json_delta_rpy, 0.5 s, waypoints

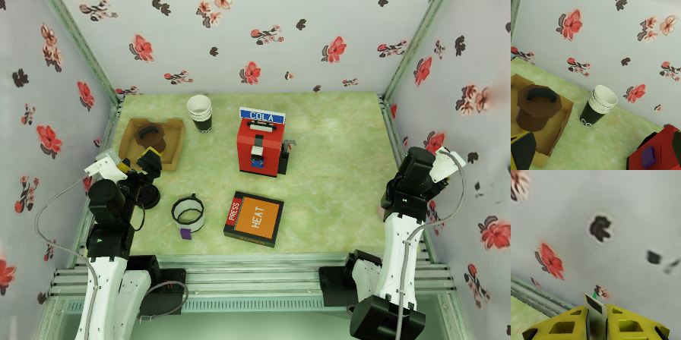R 223 -503 285, 44 -83 -34, -89 -46 -2, 8. L 271 297 305, 99 -4 -12, 3 -85 52, 93. Camera -158 -15 985, 49 0 -87, -1 -100 -1

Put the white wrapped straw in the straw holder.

{"right": {"position": {"x": -6.1, "y": -7.9, "z": -48.0}, "rotation": {"roll": 0.9, "pitch": -1.7, "yaw": -1.6}, "grip": 0.05}, "left": {"position": {"x": 0.0, "y": 0.0, "z": 0.3}}}
